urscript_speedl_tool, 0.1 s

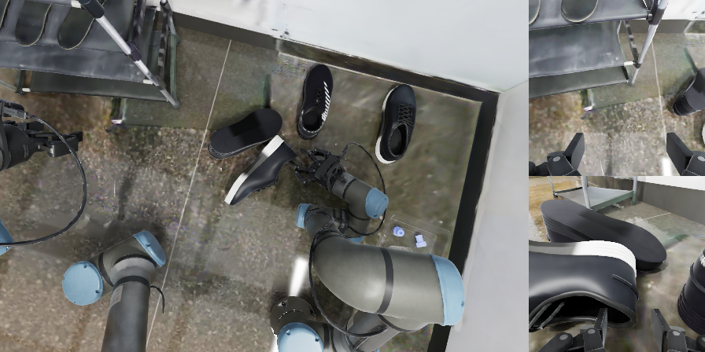R 112 1028 165, -67 50 54, 65 6 76, 50. L -442 657 166, 15 88 44, 96 -3 -27, 88. Camera 1079, 0 100 10, 100 0 0

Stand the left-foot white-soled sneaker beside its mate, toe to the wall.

speedl(in_tool([-0.003, -0.001, 0.022, 0.00, 0.00, 0.00]), a=5) # right
rq_move(108) # right
speedl(in_tool([0.000, 0.000, 0.000, 0.00, 0.00, 0.00]), a=5) # left
rq_move(0) # left
